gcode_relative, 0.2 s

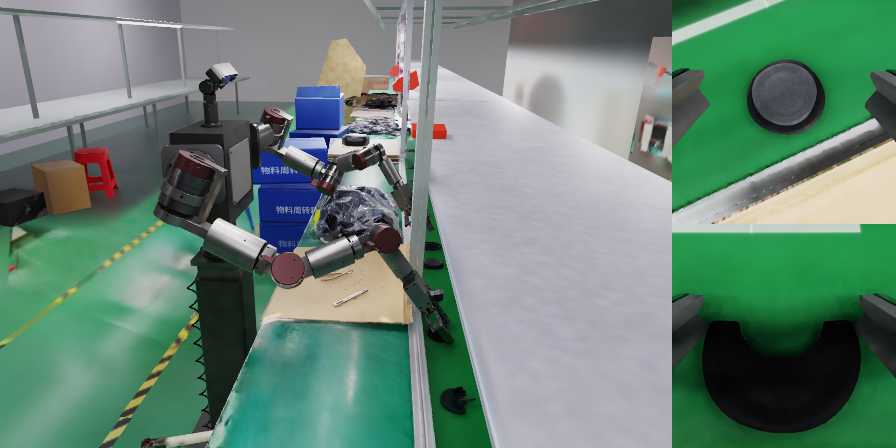R 674 -287 4, 59 0 -80, 0 -100 0, 80. L 638 183 107, 53 -25 -81, -42 -91 0, 82. Camera 489 -1495 754, -10 93 -34, 99 11 0

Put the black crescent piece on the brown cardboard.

T1 G91 G1 X0.1 Y0.5 Z0.3 A-0.1 B-0.1 C0.3 S69.0
T2 G91 G1 X0.0 Y0.0 Z0.0 A0.0 B0.0 C0.0 S82.6
